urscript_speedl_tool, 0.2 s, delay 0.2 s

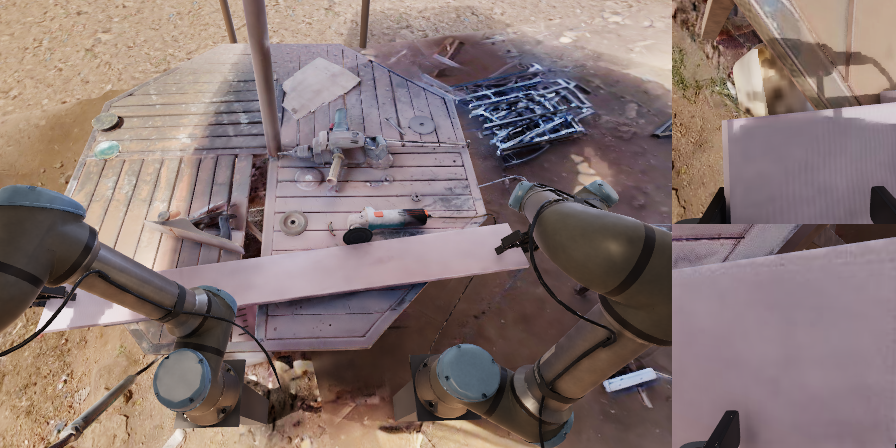R 524 996 514, -46 88 -8, 87 47 15, 88. L -777 995 360, 41 90 13, 90 -43 9, 88. Camera 1030, 0 85 53, 100 0 0

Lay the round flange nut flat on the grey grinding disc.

speedl(in_tool([-0.001, -0.043, -0.136, 0.00, 0.00, 0.00]), a=5) # right
rq_move(1) # right
speedl(in_tool([0.016, 0.053, -0.139, 0.04, 0.02, 0.03]), a=5) # left
rq_move(1) # left
